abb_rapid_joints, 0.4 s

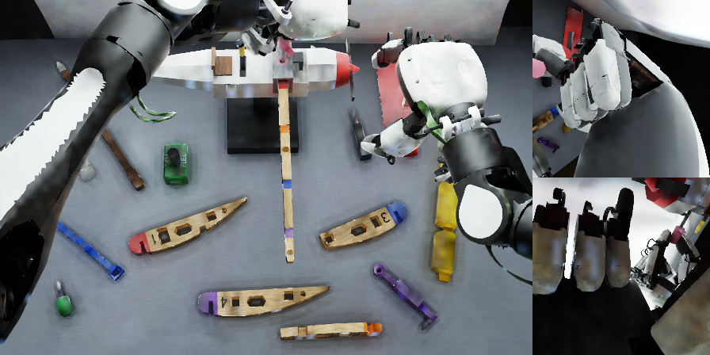R joints -38 -79 83 -133 -49 95, 589 -94 107, 33 75 -57, -92 14 -36, 87, tips 35 129 70, 36 17 81, 25 72 4, 40 72 -9, 54 69 -26. L joints 7 -101 124 120 -42 -8, 645 33 171, -2 -1 -100, 32 -95 0, 14, tips 31 -87 66, 31 -49 67, 17 -69 6, 31 -69 -8, 46 -70 -20. Camera 169 52 745, 44 0 -90, 0 -100 0
T_ROB_R: MoveAbsJ [-38.5,-79.1,83.4,-133.2,-48.8,95.0], vmax, fine, tool0;
T_ROB_R: g_MoveTo 87.1;
T_ROB_R: Set_thumb [34.7,129.0,70.1];
T_ROB_R: Set_index [36.3,16.7,81.1];
T_ROB_R: Set_middle [25.1,72.4,4.1];
T_ROB_R: Set_ring [39.5,72.3,-8.6];
T_ROB_R: Set_little [54.5,68.8,-25.6];
T_ROB_L: MoveAbsJ [6.8,-100.8,124.1,120.1,-41.7,-7.9], vmax, fine, tool0;
T_ROB_L: g_MoveTo 13.8;
T_ROB_L: Set_thumb [31.2,-87.2,66.2];
T_ROB_L: Set_index [30.8,-49.3,67.2];
T_ROB_L: Set_middle [17.4,-68.8,5.9];
T_ROB_L: Set_ring [31.5,-69.0,-7.6];
T_ROB_L: Set_little [45.9,-69.7,-20.4];

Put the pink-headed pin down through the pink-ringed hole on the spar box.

T_ROB_R: g_MoveTo 93.2;
T_ROB_R: Set_thumb [34.8,128.6,70.2];
T_ROB_R: Set_index [36.4,17.1,81.1];
T_ROB_L: MoveAbsJ [7.2,-100.7,123.6,120.1,-41.1,-8.1], vmax, fine, tool0;
T_ROB_L: g_MoveTo 0.0;
T_ROB_L: Set_thumb [31.2,-87.3,66.2];
T_ROB_L: Set_index [30.8,-49.3,67.3];
